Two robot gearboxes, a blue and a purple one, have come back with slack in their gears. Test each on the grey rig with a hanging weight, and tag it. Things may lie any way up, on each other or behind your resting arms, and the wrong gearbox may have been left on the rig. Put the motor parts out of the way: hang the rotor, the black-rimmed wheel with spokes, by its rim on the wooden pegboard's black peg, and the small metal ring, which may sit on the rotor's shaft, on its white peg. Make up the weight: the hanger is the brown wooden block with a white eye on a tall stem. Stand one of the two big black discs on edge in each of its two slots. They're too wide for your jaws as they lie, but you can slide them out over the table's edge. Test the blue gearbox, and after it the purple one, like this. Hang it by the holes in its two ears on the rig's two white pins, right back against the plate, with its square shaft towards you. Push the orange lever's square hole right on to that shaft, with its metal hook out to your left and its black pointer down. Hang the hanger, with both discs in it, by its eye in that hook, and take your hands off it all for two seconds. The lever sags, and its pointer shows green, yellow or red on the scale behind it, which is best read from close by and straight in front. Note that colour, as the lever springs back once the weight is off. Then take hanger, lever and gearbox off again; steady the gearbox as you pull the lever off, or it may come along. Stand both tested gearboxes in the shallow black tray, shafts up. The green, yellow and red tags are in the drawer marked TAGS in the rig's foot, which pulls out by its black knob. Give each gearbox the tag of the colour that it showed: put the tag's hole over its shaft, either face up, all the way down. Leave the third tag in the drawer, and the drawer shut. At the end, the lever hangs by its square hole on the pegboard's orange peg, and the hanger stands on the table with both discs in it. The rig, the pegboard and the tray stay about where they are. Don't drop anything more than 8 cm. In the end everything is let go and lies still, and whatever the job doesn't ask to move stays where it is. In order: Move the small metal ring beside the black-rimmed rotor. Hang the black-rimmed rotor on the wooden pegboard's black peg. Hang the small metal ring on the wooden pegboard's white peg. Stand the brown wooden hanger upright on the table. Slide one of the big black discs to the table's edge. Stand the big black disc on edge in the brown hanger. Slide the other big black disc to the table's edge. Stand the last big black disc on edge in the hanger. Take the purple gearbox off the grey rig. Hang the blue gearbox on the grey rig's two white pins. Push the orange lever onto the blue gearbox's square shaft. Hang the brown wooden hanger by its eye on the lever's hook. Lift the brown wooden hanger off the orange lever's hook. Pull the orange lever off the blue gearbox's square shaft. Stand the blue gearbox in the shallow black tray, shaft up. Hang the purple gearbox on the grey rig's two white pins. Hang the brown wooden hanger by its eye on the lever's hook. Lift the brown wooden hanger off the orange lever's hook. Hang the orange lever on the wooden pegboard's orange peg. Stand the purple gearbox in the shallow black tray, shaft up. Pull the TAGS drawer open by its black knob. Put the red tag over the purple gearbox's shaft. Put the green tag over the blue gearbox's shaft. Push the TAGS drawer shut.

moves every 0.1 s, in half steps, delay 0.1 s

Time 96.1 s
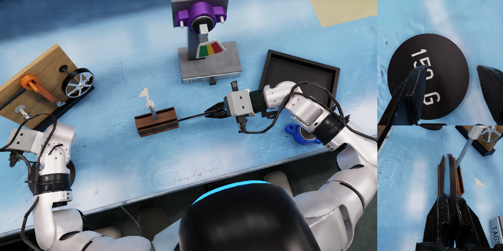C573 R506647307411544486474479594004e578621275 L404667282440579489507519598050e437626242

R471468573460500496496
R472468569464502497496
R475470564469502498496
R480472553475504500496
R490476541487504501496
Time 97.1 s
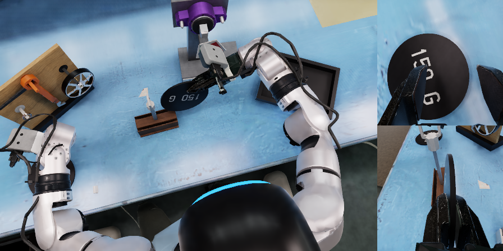C573 R496645320415540466472519594004e555619291 L404667282440579489507519598050e437626242

R475472510507502506496
R474472512507502506496
R480472513507502504496
R482472512507502504496e496480507
R490472514507502504496e500480506
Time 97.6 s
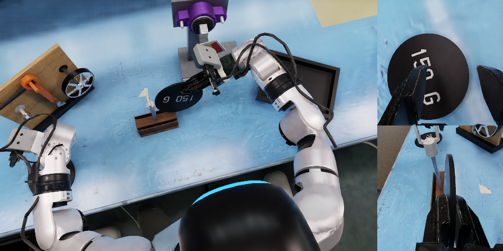C573 R493645320415540466472519594004e553619291 L404667282440579489507519598050e437626242

R491470512509502506496
R491470512508502508496
R491470512509502506496
R493474511507502506496
R496480507505500505496
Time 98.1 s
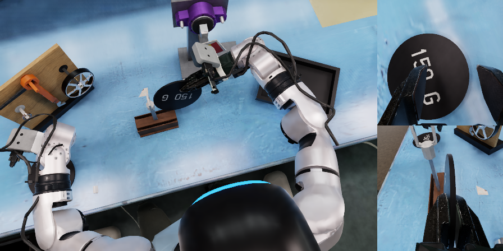C573 R492644320415540467472517594004e553617292 L404667282440579489507519598050e437626242

R499490506
R501494504
hold
hold
hold
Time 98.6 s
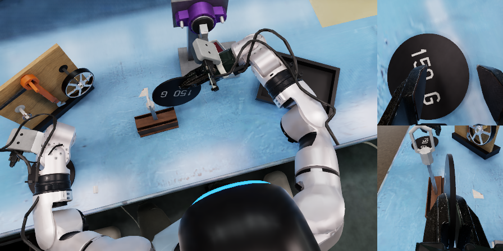C573 R492642321414539468472515595004e553617292 L404667282440579489507519598050e437626242

R482500491502500500496
R463502482506500501496
R453504475508500502496
R453508475506498501496
R469508484
R474510487502500499496
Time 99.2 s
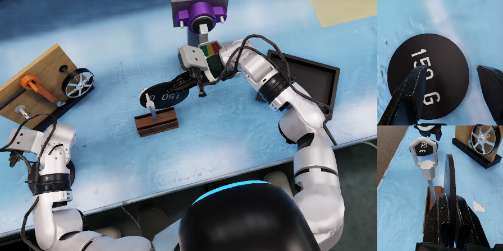C573 R484641318413539469471510595004e552618292 L404667282440579489507519598050e437626242

R478508490
R474508487
R482510491
R485508494
R487508495
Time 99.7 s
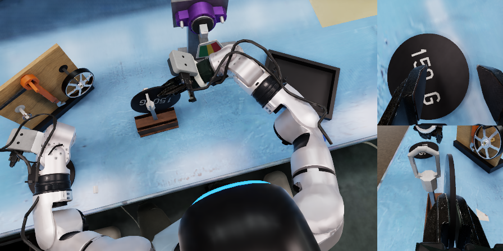C573 R479642316413539470471509595004e550619292 L404667282440579489507519598050e437626242

R485508494
R483508494
R483506496
R490506498
R496506501
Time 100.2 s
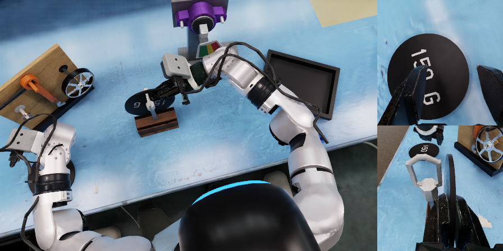C573 R475642314413539470471509595004e548619292 L404667282440579489507519598050e437626242

R500506502
R500506500
R500506500
R500506500
R500504500
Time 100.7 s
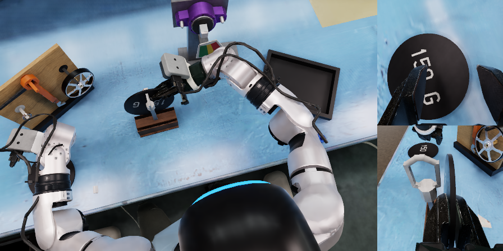C573 R475643315413539470471509595004e547619292 L404667282440579489507519598050e437626242

hold
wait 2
R502502499
R502504499
R502508499
R502512499502500500496
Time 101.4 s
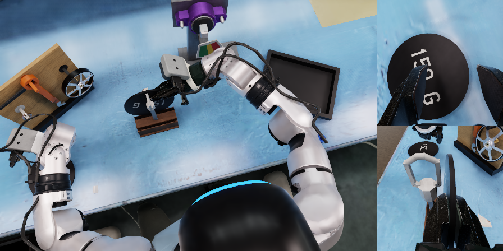C573 R475643314413540470471509595004e547619292 L404667282440579489507519598050e437626242

R502516499
R502516499504502501496
R500516498
R501518496
R502518499504500501496
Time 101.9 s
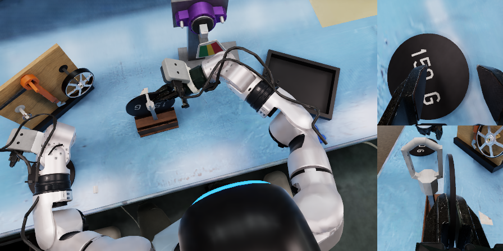C573 R475646314413540471472507596004e548621291 L404667282440579489507519598050e437626242

R502512499
R502506499
R500504498
hold
hold
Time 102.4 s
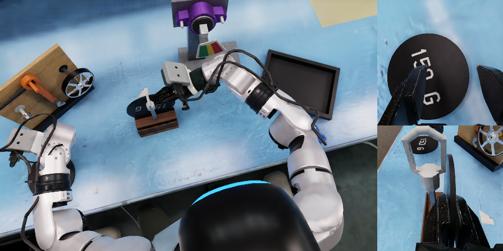C573 R476647314413541471471505596004e548622291 L404667282440579489507519598050e437626242

hold
hold
hold
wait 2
R502510500502500500496
R502522499504500501496
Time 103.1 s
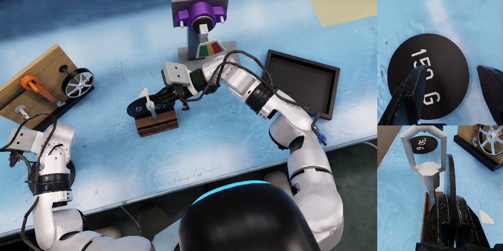C573 R476648314413540472471505596004e548622290 L404667282440579489507519598050e437626242

R502528499506500501496
R500526498
R499516498
R500512498504500501496
R500508500
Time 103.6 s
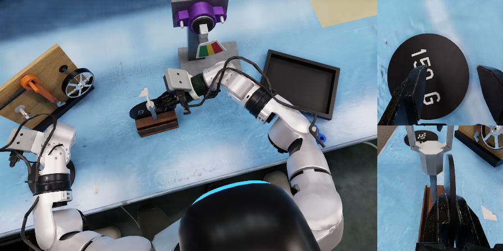C573 R476653313413540473471502596004e548624289 L404667282440579489507519598050e437626242

R498504500
R498500500500500500514
R498500500500500500509
R498500500498500500505
hold
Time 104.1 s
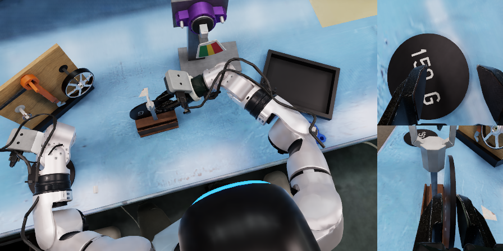C573 R476653313413540473471501596013e548625289 L404667282440579489507519598050e437626242

hold
hold
R525488506 L502516499
R552476515 L504532499
R546474512 L502530499
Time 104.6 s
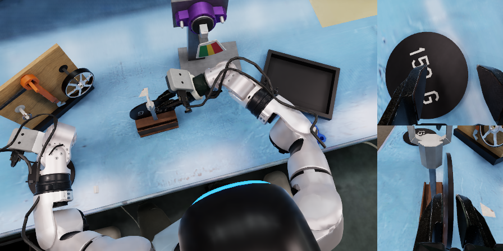C573 R479653314413541474472501596013e550624289 L405668282441580489508519598050e437627242

R547470508505502505500 L495524495e518526503
R556466508508506508500 L495524495e520526503
R548468506511508507500 L493518494
R532462498517512513531 L487508495
R527458492525518517531 L495512497
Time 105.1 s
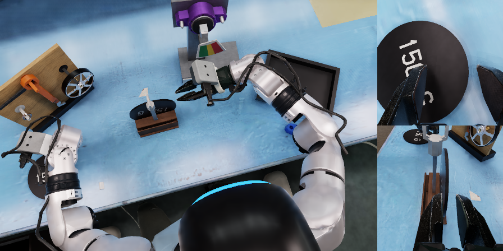C573 R490646317411540479475495597019e561622287 L405674282441580489508518598050e440631243

R529454491530522518518 L496510491
R523446489534522521500 L496506484
R523444489536522522500 L494500467
R525444490536522522500 L493500449e502518451
R527446492538524520500 L495500439e504518443
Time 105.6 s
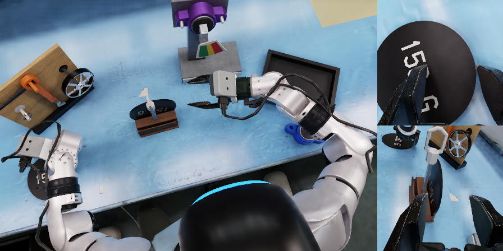C573 R497638315405531503494473596043e575621279 L404675279441580490507518598050e440632240

R529448493539524518500 L495498441
R528448495539524516500 L496500437
R528448495539524516500e529496458 L496500437
R527450499540524512500e524496463 L497500439
R528452503541524509500 L497500439
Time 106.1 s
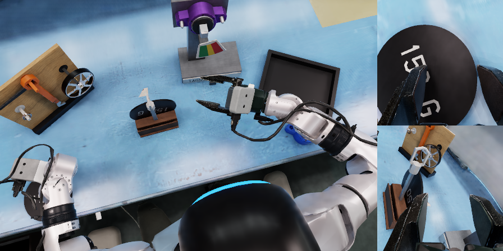C573 R503629314405514528517450585043e583619270 L403675266440579489507519598050e440634227

R525454508543524501500 L498500442e512502447
R522462512540524496500 L497500441e515502448
R520468518540524490500 L498500460
R519476523537526485500 L498500477
R515482529534526480500 L498500491
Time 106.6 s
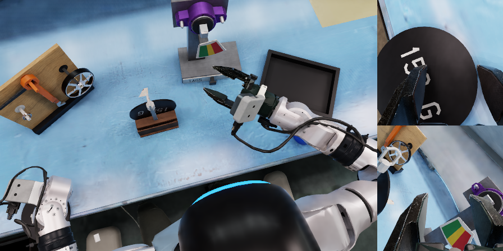C573 R508619317411503546530428562043e586616266 L403675255441580490507518598050e442634217

R512486534533526476500 L498500491
R511490538530524471500 L498500491
R508498541527524468500 L498500491
R507502543525524465500 L500500494e508510500
R507506543524526465500 L499500496e510512502
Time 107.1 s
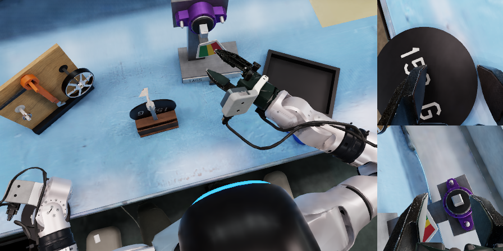C573 R509614324421505561524410538043e585614270 L403675255441580490507518598050e442634217

R511510530515518475500
R510510527514516479500
R510506527516516479500
R509500531518516478500
R511504521510512484500
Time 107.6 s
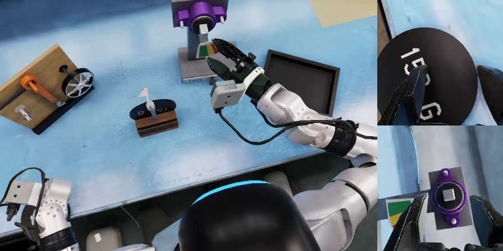C573 R508613329429509570511403523043e582614275 L402675254441580489508519598050e443635217

R510504519510512486500
R507502520510512486500
R507498522512512485500
R509500523512512485500
R511500521512512487500
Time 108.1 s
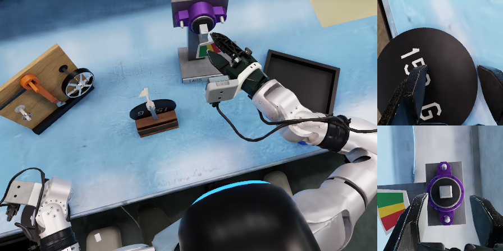C573 R508613333435511575503401516043e579613278 L402675254441580489508519598050e443635217

R509500515508510492500 Le507508504
R510500511505506495500 Le507508504
R509500506503504497500
R507498506
R507496506
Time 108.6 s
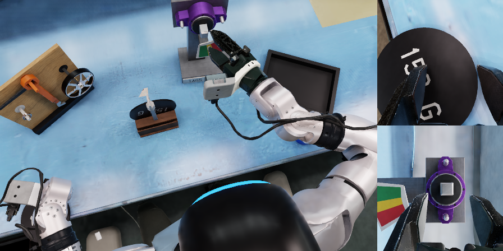C573 R508613334437512577499401514043e578613279 L402675254441580489507519598050e444636218

R509496506
R507498504
R505498503
hold
hold
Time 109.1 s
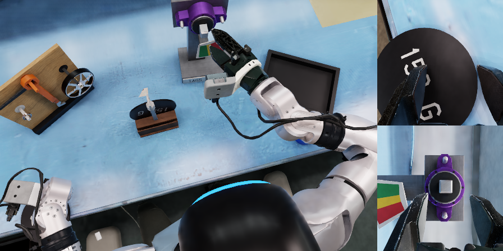C573 R509613335438511578498401513043e578613279 L402675254441580489507519598050e444636218

hold
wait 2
L501490504
L502480507
L503452505500502502500
L504426501499506506500
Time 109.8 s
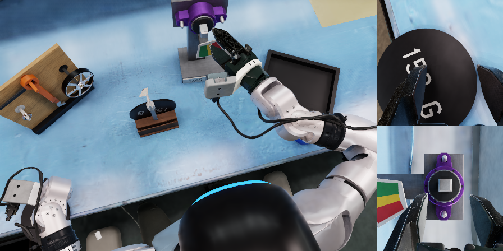C573 R509613335439511578498401512043e578613279 L403673254440579488507520598050e444635217

L511438480493516513488
L533474459486522513488
L541500453486526513494
L522480454487530528500
L516478455486530529500
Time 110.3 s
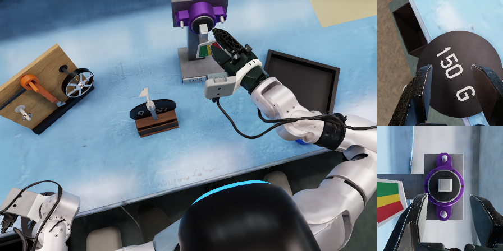C573 R509613335439511578498401512043e578613279 L406665245430571489518533593039e440622206

L516478455486530529500
L516478455486530529500
L519480451486532529500
L518482453484532529500
L517482457484532529500
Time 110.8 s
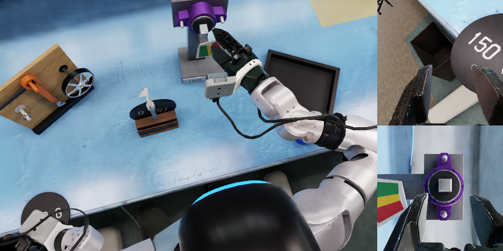C573 R509613335439511578498401512043e578613279 L410662232416554497530550582039e447616193

L516484463484532529500
L518488463482532528500
L519490468481532526500e542478472
L517494465479532526500e539482475
L516496471478532527500
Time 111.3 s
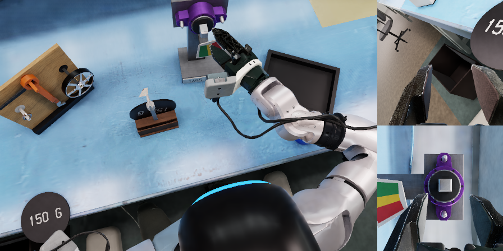C573 R509613335439511578498401512043e578613279 L414659223408537511535566566039e456610185

L517498475478532527500
L518500478479532526500
L518502478478530523500
L517504482475530525500
L519504484475530525500
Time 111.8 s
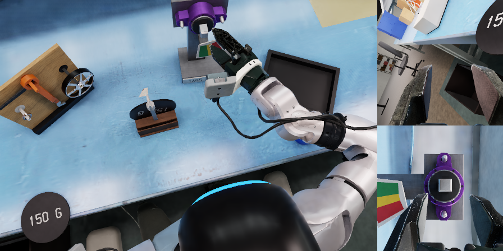C573 R509613335439511578498401512043e578613279 L416658219407519530532582547039e460609183

L517506490475530525500
L516508494478530523500
L515510498476528523500e515512498
L515510498476528523500e516512496
L513508499473528524500
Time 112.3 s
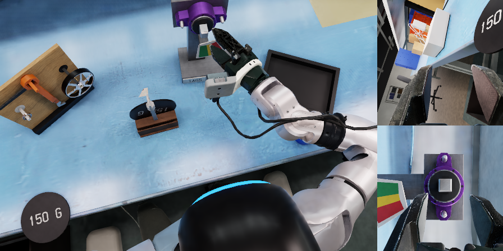C573 R509613335439511578498401512043e578613279 L418659220413507548523593528039e460612184

L510508502473530526500
L511510499473530526500
L513512499473530524500
L513528497474528522500e507524506
L511542497476526521500e510538509
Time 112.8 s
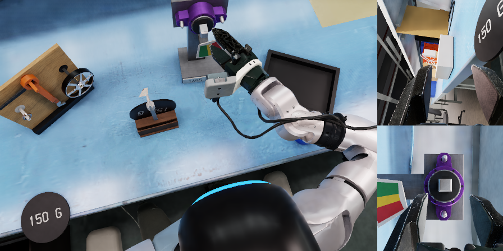C573 R509613335439511578498401512043e578613279 L419660223425498566507599510039e460616185

L508554494482516514500
L503554488486510507500
L505540481490502499500
L505538479491500496500
L506536483493498496500
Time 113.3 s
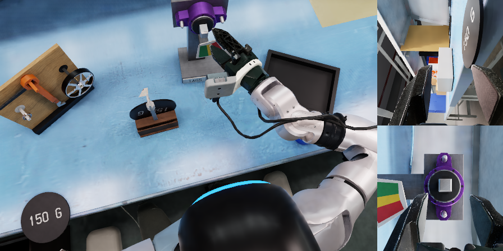C573 R509613335439511578498401512043e578613279 L419668225432496574498600503039e460625189

L503536486495500497500e515528512
L504526483493500496500e515518506
L500520484492500498500
L497518489494500499500
L496520491
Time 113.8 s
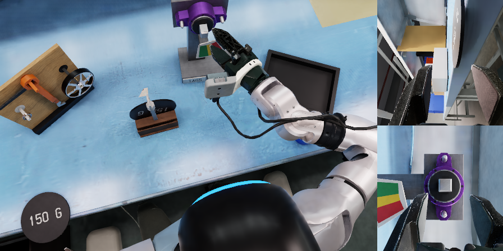C573 R509613335439511578498401512043e578613279 L419674225433497574498600503039e462630192

L499520489495498497500
L499520489493498496500
L503516488495500497500
L503512486495500497500
L506508485495500497500
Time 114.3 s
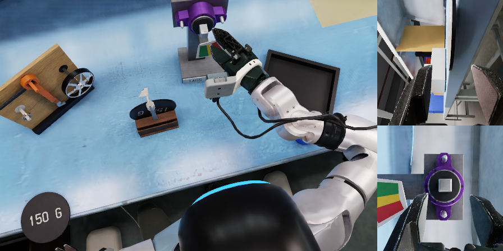C573 R509613335439511578498401512043e578613279 L418676226432497574498600503039e461633195

L506506485
L506506485
L506506485494498499500
L503504488
L502502492
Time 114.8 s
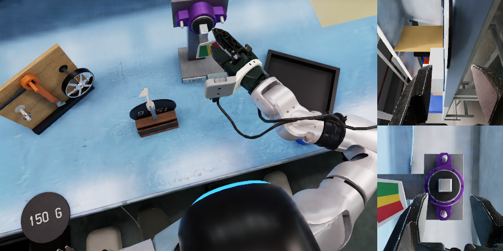C573 R509613335439511578498401512043e578613279 L418677225432498574499600501039e461633195

L501502496
hold
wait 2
L492498506
L484498514
L471498525
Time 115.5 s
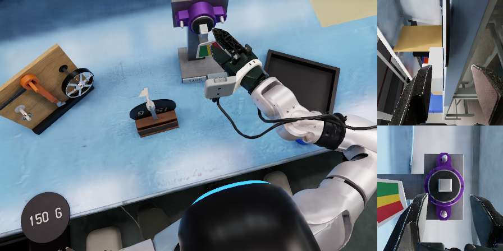C573 R509613335439511578498401512043e578613279 L418677225432500574499600499039e461633195

L459496537
L457494540
L458494541
L462494536
L465494532
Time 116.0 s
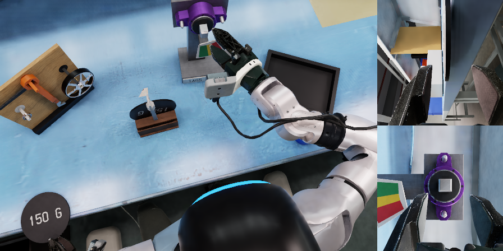C573 R509613335439511578498401512043e578613279 L411678232432500574499600499039e458634198

L471494524
L477496517
L485496511
L488494507
L490492506502500500461
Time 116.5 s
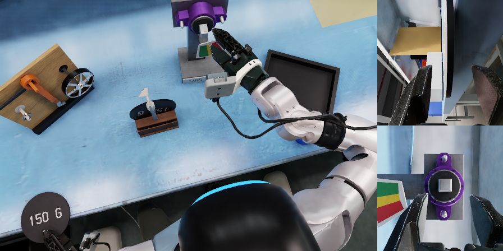C573 R509613335439511578498401512043e578613279 L408678236432500574500600499039e456635200

L491492504502500500461
L493494504502500500477
L495500505
L495500503
hold
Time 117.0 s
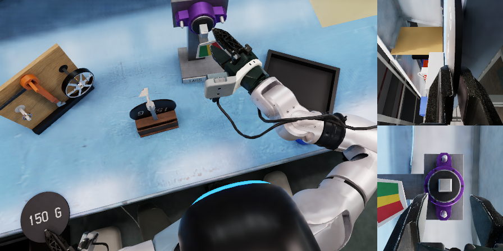C573 R509613335439511578498401512043e578613279 L407676236433499574499600501004e455634199

L498470508
L497440512
L505414528500502498497
L512398549506506500497e511434449
L529410565501512494497e510444461
